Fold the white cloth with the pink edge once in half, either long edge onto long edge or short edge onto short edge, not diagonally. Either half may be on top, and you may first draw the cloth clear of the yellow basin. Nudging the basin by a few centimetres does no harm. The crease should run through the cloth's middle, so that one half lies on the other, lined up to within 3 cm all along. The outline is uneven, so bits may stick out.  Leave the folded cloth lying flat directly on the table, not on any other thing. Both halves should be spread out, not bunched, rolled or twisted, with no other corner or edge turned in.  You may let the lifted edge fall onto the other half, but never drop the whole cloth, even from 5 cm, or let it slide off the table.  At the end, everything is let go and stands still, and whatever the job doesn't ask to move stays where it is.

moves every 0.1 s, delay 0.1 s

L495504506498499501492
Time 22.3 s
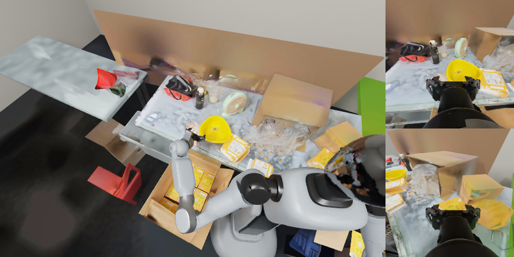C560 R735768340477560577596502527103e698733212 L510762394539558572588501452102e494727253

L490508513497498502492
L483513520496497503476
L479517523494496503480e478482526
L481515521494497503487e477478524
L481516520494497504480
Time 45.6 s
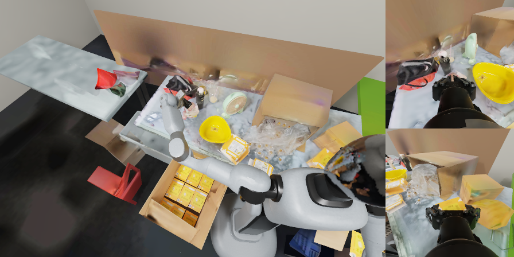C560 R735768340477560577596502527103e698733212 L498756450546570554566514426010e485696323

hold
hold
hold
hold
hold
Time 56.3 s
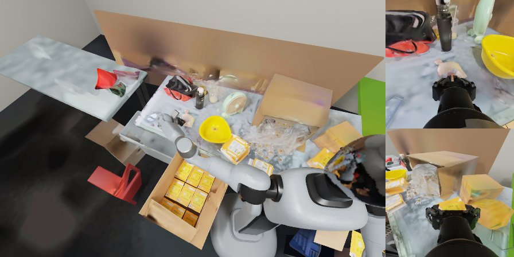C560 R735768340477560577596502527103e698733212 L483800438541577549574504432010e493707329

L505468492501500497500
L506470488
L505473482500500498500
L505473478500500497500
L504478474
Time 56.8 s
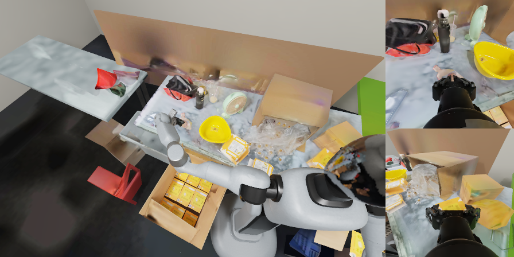C560 R735768340477560577596502527103e698733212 L483788429542577548575500434010e482700315

L504482475501500498500
L506488485
L506492489
L504493488
L501493487
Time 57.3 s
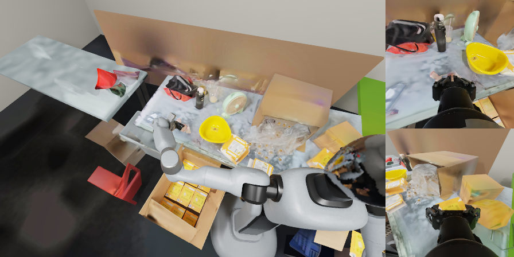C560 R735768340477560577596502527103e698733212 L482784418543576548576498435010e475691303

L502493491
L504494493
L503495495
L503495496
L503495496
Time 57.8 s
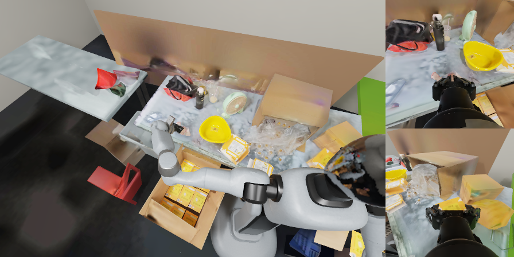C560 R735768340477560577596502527103e698733212 L482783412543576548576499434010e473686299

L502495496
L502495497
L503495499
L503495502
L503495504
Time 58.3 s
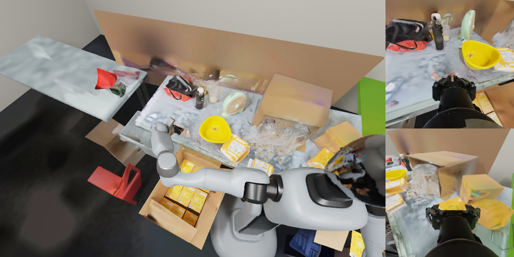C560 R735768340477560577596502527103e698733212 L481783409543576548575498434010e473683297

L503495504
L503495504
L503495504
L502496503
L501496503
L500497502
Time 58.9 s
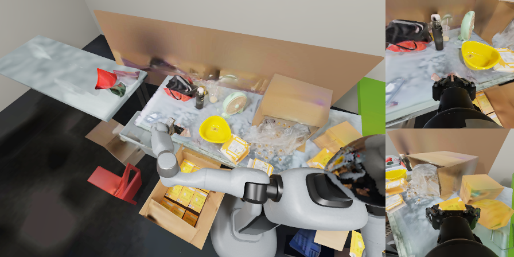C560 R735768340477560577596502527103e698733212 L482782409544576548575498434010e473683297

L500498501
hold
hold
hold
hold
L497501504
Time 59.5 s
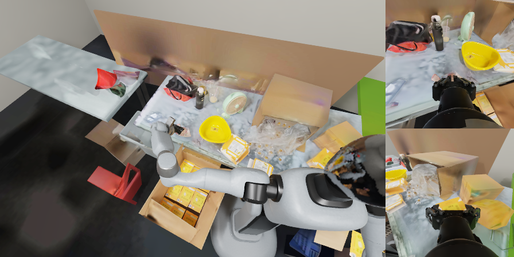C560 R735768340477560577596502527103e698733212 L482782410544575549575499434010e473683297

L495502509500500501500
L491504516500500502500
L488505521
L487507523500499502500
L487508521
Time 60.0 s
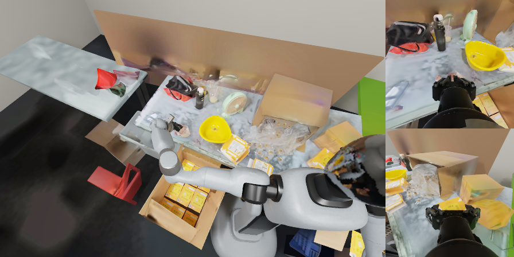C560 R735768340477560577596502527103e698733212 L479783417542577548574501433010e475690302

L492505513
L494506510500499501500
L495508510
L499508510500500501500
L498508506
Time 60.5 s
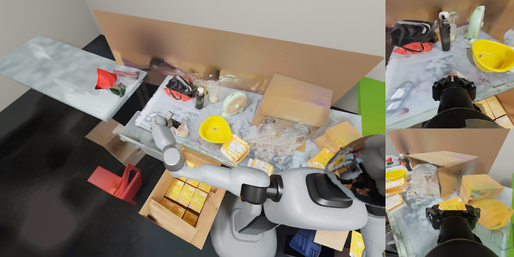C560 R735768340477560577596502527103e698733212 L476786424540577549575503434010e479697310

L497506505
L498506505
L499506505500500501500
L498506504
L498506503
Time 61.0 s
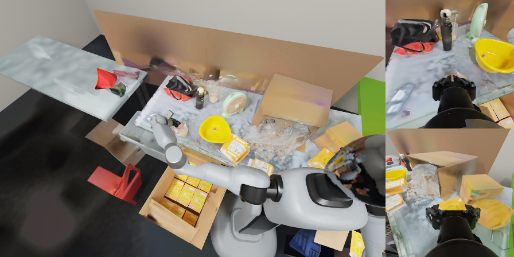C560 R735768340477560577596502527103e698733212 L475788428539577550575504434010e481699314

L500504501
L500503499
L500502498
L500502498
L501503499
L500503499
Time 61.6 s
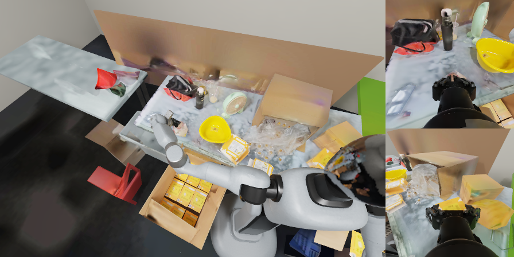C560 R735768340477560577596502527103e698733212 L474788428539577550575505434010e482700315

L500502499
hold
hold
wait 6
L500504502
L499508505500501501500
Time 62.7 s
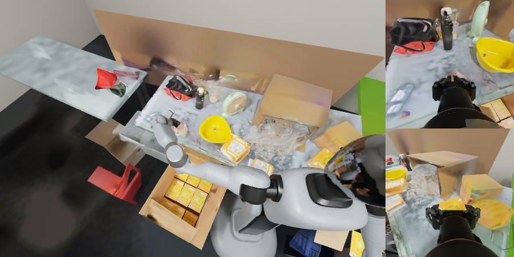C560 R735768340477560577596502527103e698733212 L474789428539578550575504434010e482700316

L499514508500501502500
L497515509500500502500
L497513507500500502500
L497510505
L497509503
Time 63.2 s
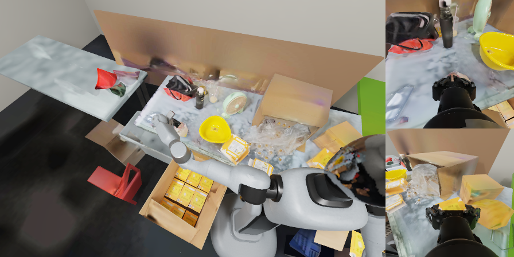C560 R735768340477560577596502527103e698733212 L475796432537579549574507433010e487704322

L498508502
L498506502
L498505503
L498506502
L498506502
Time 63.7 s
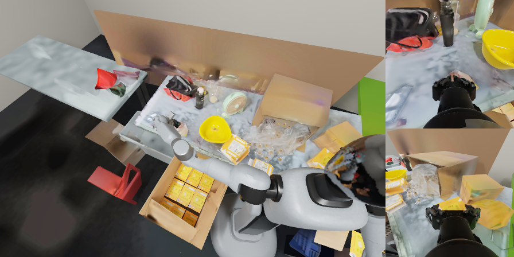C560 R735768340477560577596502527103e698733212 L474800433537579549574507433010e490706326

L498505501
L499502501
hold
hold
hold
